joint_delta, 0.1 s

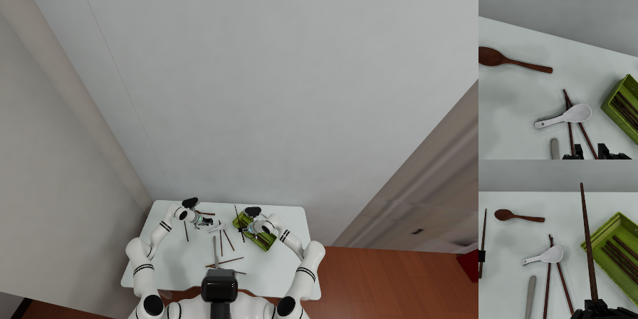R joints 53 82 -125 -82 74 61 36, 439 -67 164, 28 41 -87, 25 -90 -35, 6. L joints -57 -84 112 67 -73 -74 -40, 472 127 184, 27 -32 -91, 6 -94 34, 22. Camera -73 -64 1306, 70 1 -72, 1 -100 0

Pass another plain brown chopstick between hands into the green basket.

R492493498529521498429494 L520505513512525510486501
